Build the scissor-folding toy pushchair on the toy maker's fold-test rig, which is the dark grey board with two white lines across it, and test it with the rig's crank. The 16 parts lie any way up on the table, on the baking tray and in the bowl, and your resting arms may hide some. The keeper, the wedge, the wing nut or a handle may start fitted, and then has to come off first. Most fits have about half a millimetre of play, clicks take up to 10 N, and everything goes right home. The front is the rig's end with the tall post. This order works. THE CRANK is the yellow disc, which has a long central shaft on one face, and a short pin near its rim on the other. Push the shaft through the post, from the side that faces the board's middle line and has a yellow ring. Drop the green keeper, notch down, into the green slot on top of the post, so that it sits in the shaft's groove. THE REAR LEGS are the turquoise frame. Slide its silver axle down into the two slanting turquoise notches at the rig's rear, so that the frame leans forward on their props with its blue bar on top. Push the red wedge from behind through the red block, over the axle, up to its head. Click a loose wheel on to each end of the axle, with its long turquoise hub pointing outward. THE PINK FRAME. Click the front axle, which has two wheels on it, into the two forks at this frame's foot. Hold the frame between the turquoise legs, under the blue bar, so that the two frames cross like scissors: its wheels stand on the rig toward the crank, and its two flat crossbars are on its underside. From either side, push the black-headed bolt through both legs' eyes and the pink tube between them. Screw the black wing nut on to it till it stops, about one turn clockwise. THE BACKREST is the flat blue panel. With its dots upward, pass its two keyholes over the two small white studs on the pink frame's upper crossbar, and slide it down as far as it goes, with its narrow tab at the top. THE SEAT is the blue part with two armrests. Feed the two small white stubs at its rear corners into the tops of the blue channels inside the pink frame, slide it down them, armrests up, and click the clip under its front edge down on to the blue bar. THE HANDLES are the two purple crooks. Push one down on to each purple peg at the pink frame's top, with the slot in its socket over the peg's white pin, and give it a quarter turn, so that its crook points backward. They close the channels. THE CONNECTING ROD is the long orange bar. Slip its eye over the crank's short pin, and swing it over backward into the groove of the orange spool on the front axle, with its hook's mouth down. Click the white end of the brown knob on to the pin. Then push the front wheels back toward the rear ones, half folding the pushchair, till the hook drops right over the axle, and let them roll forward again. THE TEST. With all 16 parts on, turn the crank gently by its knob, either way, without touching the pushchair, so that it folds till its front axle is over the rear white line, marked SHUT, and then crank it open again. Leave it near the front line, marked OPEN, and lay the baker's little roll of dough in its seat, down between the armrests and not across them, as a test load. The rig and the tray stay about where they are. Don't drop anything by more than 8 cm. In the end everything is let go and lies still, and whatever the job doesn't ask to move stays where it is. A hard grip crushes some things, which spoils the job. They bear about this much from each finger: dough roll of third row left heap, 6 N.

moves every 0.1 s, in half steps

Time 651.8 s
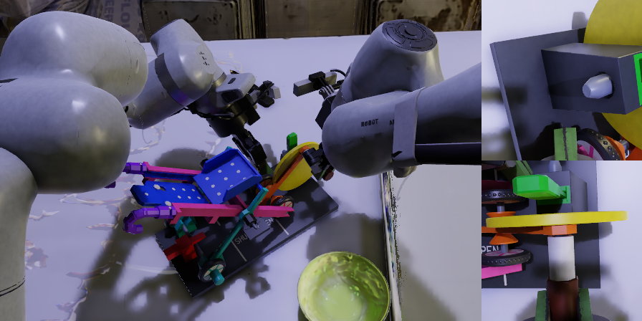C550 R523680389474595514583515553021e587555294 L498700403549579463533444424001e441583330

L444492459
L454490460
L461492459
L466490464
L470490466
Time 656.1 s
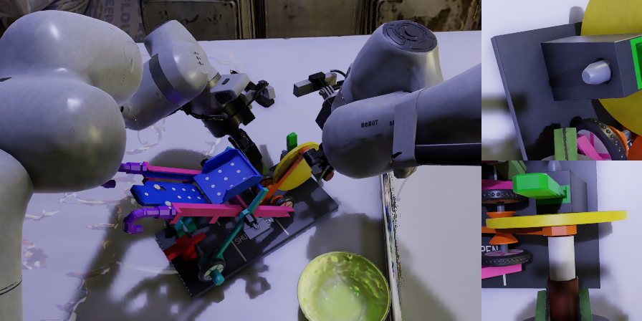C550 R523681388474595514583515553021e587555294 L497699403551578463530444423001e440582330

L520510514497496506500
L518508514499496506500
L519510510499496506500
L521512507499496506500
L526512501499496506500
L526512501499496506500
L524512501499496506500
L522512499499496506500
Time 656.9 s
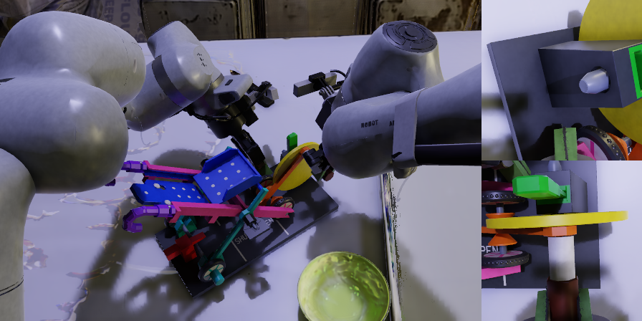C550 R523681388474595514583515553021e587555294 L498700403551578463529444422001e440583330

L520512500497496506500
L514512504499496506500
L507512507499494506500
L503510510501496506500
L501508510
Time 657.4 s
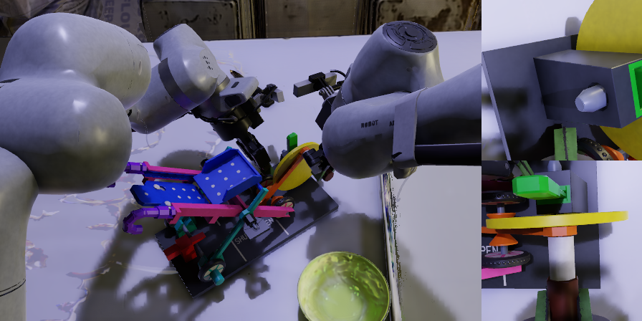C550 R523681388474595514583515553021e587555294 L501701402550578463531444424001e441583330

L499504508
L497502508
L497500506
L497500506
L499498506
